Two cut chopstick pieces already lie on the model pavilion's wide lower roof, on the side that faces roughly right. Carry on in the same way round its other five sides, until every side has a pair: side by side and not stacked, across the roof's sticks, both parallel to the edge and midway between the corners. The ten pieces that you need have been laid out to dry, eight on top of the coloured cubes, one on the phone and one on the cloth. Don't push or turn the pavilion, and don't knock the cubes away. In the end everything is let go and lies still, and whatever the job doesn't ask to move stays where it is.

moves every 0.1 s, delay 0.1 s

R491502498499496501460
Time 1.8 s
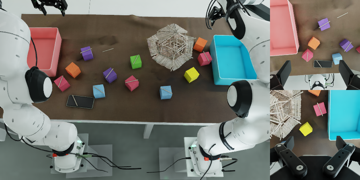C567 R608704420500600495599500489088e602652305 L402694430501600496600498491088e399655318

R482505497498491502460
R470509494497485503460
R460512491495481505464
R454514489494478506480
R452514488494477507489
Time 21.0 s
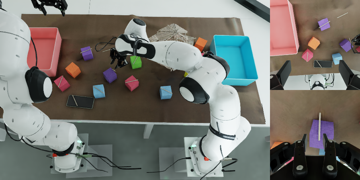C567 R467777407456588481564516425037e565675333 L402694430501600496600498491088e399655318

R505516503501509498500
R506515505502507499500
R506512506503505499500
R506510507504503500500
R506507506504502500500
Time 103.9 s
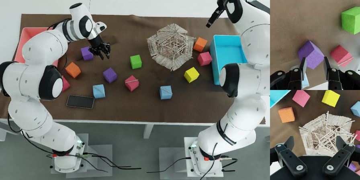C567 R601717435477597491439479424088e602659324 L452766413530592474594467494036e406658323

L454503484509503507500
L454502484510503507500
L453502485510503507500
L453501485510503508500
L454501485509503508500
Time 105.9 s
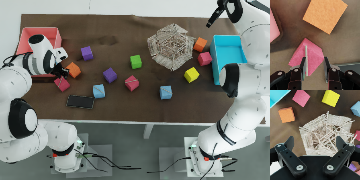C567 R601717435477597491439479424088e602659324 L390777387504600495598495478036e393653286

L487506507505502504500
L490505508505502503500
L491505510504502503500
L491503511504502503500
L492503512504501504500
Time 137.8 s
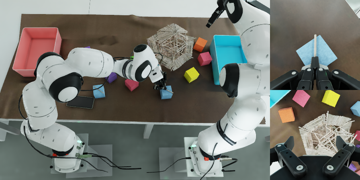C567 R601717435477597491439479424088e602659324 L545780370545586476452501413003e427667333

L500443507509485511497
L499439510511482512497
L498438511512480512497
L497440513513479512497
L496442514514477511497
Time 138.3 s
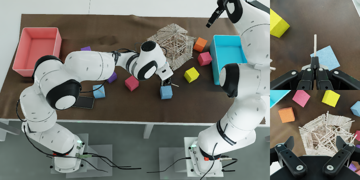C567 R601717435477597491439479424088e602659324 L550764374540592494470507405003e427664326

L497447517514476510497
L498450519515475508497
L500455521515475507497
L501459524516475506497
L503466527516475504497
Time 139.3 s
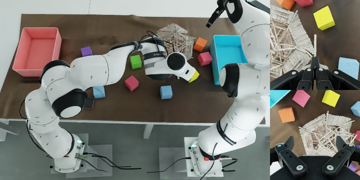C567 R601717435477597491439479424088e602659324 L559750388521587544522540411003e436666322

L514503539518479497497
L513501538517480496497
L510498536516482496497
L507494534515484496497
L503486527513488497497
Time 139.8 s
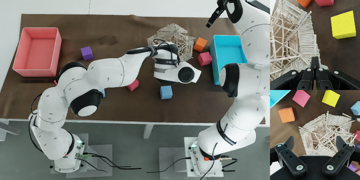C567 R601717435477597491439479424088e602659324 L565761398514579559539551423003e447675325

L500484524512490497497
L498481522511491497497
L496480520510491497497
L495480518509492498498
L495480516508493498498
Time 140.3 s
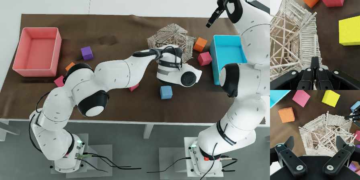C567 R601717435477597491439479424088e602659324 L566765402512576564544553428003e451679326

L494480515508494498497
L492482516508495498497
L491485517508495499497
L491486517507495499497
L490485517507495499497
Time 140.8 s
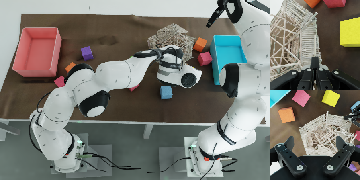C567 R601717435477597491439479424088e602659324 L567765402512575565545554429003e452680326

L490485517506495499497
L490485517506495499497
L490485517506495499497
L490485517506495499497
L490485517506495499497
L490485517506495499497
L490485517506495499497
L490485517506495499497
L490485517506495499497
L490485517506495499497
L490485517506495499497
L490485517506495499497
L500500500500500500497
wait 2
L497497504
L495494508
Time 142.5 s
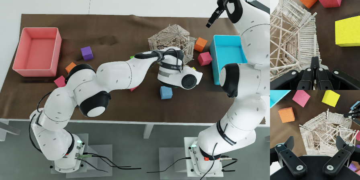C567 R601717435477597491439479424088e602659324 L568767400513576564544554428003e452680326

L494492509
L493492510
L493492510
L493492510
L493492510
L493492510
L493491511
L493491511
L492490512
L491489512
L491489513
L490488514
L490487515501497500498
L489487516501497500498
L489486516502497500498
L488486517502497500498
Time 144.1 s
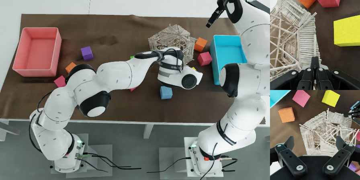C567 R601717435477597491439479424088e602659324 L568767400513576563543553427003e452680326

L488485517502497500497
L487485518502497500498
L487484518502497499498
L487484518502497499498
L487483517502497499498
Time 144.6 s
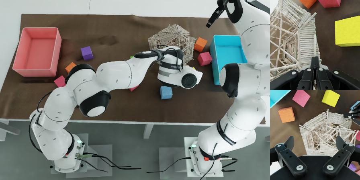C567 R601717435477597491439479424088e602659324 L568767401513576564543553427003e452680326

L487483516502497499498
L488482515502497499498
L488482515503496499498
L488480514504496499497
L488479513505495499498
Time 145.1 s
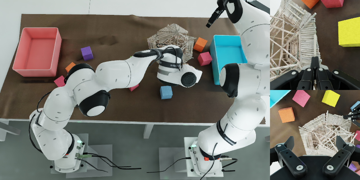C567 R601717435477597491439479424088e602659324 L567766402513576564544554428003e452680326

L488477513506494499497
L488476513507493498497
L488476513507493498498
L488476513507493499497
L488476513507494499498
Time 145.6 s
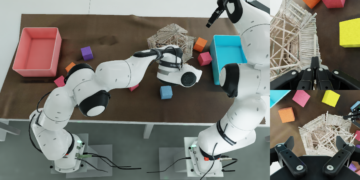C567 R601717435477597491439479424088e602659324 L567766402512576564545553428003e452680326

L489476513507494499497
L489477513507494499497
L489477513507494499497
L490478510506495500497
L494481504503497500497
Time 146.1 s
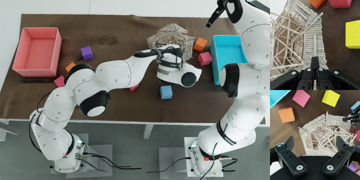C567 R601717435477597491439479424088e602659324 L565763406510573568548556433003e452679326

L498485499
L500492497
L500499497
L500504498
L499506498
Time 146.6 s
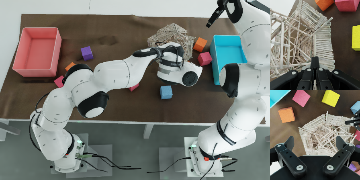C567 R601717435477597491439479424088e602659324 L565758406509571569549557435003e451678325

L499505499
L499505499
L500504499
L500502500
hold
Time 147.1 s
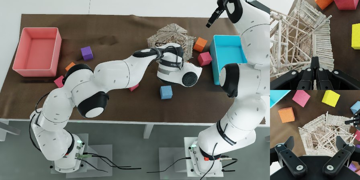C567 R601717435477597491439479424088e602659324 L564759406509572569549558434003e451678325

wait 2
L502504501
L503506503500500499498
L504509504
L504508504
L505508505
L507508505501501498498
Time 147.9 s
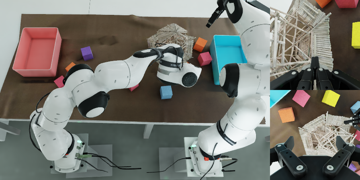C567 R601717435477597491439479424088e602659324 L564762406508572569549557434003e451679325

L508506506
L507504506
L507502505
L507499505
L507498504
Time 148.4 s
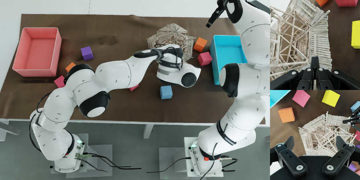C567 R601717435477597491439479424088e602659324 L564764406508572568550557434003e452679325

L507498505
L506499504
L505500504
L504500503
L502500502
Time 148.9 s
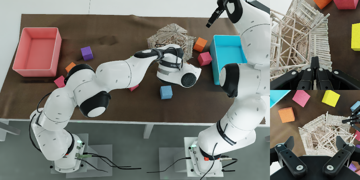C567 R601717435477597491439479424088e602659324 L565763407510571569550557434003e452680326

hold
hold
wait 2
L499502499
L498504499
L498505499500500500514
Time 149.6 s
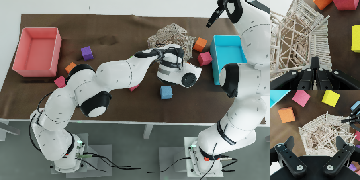C567 R601717435477597491439479424088e602659324 L566763407510571570550557435003e453680326

L498505499500500500508
L499498491499500500508
L499492484499500500495
L494484472498502501500
L488476462496503502500
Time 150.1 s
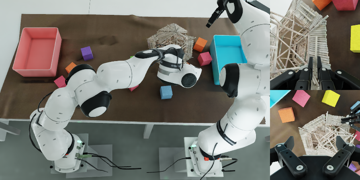C567 R601717435477597491439479424088e602659324 L567764406511571569549557434010e452679325

L475472457494505503526
L463472454491507505526
L452475455489509507524
L446478457488510507511
L444482459488511506500
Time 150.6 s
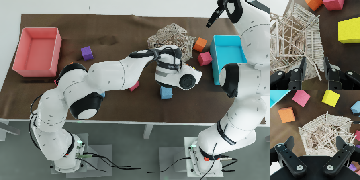C567 R601717435477597491439479424088e602659324 L561754395514576563542553427036e443671321

L443484459488512506500
L443486458488512505500
L443487458488513505500
L442489460489513505500
L441491462489514504500
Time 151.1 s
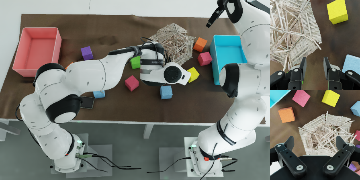C567 R601717435477597491439479424088e602659324 L548748386518584552529545416036e429661315

L439495464489514503500
L438497466489514503500
L437501469490514502500
L437503472490514502500
L437506475491514501500
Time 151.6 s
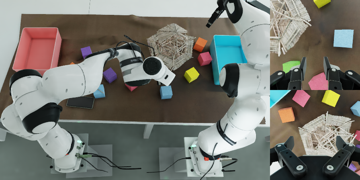C567 R601717435477597491439479424088e602659324 L531747378522590537512535407036e415654305

L437507477491514500500
L439510478491514499500
L441511478491514498500
L443513478491514498500
L445514478491514497500
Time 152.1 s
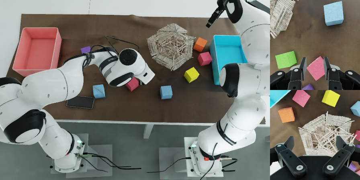C567 R601717435477597491439479424088e602659324 L511750376525594523496525403036e402652298

L447515478491515496500
L448516478491515496500
L449516477490514495500
L450515476490514495500
L451515474490515495500
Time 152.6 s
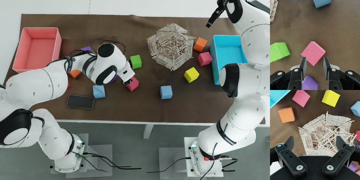C567 R601717435477597491439479424088e602659324 L492756377529595510480516403036e392653295

L452514474490515494500
L453513473489515493500
L455512473489515492500
L457512473489515491500
L459511473490515491500
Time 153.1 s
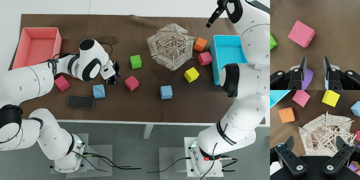C567 R601717435477597491439479424088e602659324 L471764377532595495464507407036e383654295

L461511473490515490500
L462511473490514489500
L464511474490514488500
L466512475491513488500
L480506476493510489500
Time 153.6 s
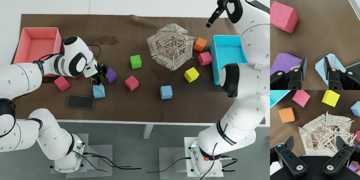C567 R601717435477597491439479424088e602659324 L454770376534592482451501413036e377655296

L486508478494509490500
L490509478494508491500
L494507480495506491500
L497510482495505492500
L501512483495504493500
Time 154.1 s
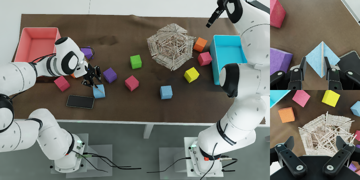C567 R601717435477597491439479424088e602659324 L444775374537589475444501417036e375656297

L503512484495504494500
L506513485496504495500
L508512486496503495500
L510512487497502495500
L511509488497502495500
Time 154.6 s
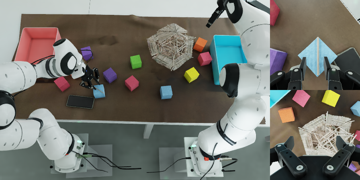C567 R601717435477597491439479424088e602659324 L442779373538588472442499419036e376655299

L511509489498502495500
L511509489498501495500
L511510490499501495500
L511508490499501495500
L511506489499501495500
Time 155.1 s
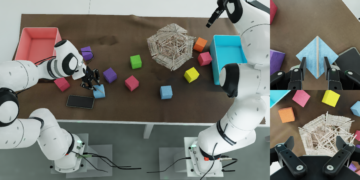C567 R601717435477597491439479424088e602659324 L442782373538588472441499419036e378655301

L511504489498501495500
L510504489498501495500
L510504489498501495500
L510504489498501496500
L509504490499501497500
L506504491
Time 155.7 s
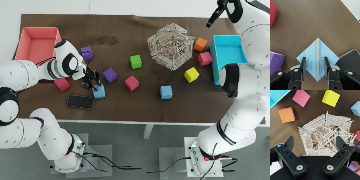C567 R601717435477597491439479424088e602659324 L444782372540587471441500419036e378655301

L504504492
L502504493
L501504494
L501504494
L501504494
L501504494
L501504494
L501504494
L500504494
L500504494
L500504494
L500507494
L500509494
L500509494499500500464
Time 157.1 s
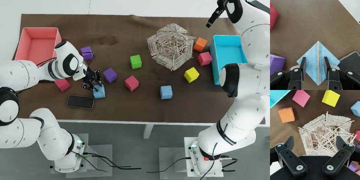C567 R601717435477597491439479424088e602659324 L445782372541586470441501419036e378655302

L500509494499501500464
L500509494500501501466
L498509494500501501483
L498499495
L499491496
